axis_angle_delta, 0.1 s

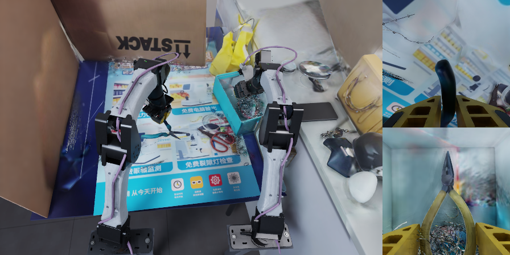R 574 -258 81, 43 17 -89, 29 -96 -4, 50. L 405 94 127, -5 -8 -100, 78 -62 1, 13. Camera -114 12 837, 56 -3 -83, -4 -100 1

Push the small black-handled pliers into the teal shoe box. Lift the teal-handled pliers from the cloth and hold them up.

right position: 0.2 -0.1 0.2; rotation: -0.94 -0.10 -0.32 1.7; gripper: 0.7
left position: -0.1 -0.1 -1.5; rotation: 0.35 0.91 0.23 2.1; gripper: 0.0
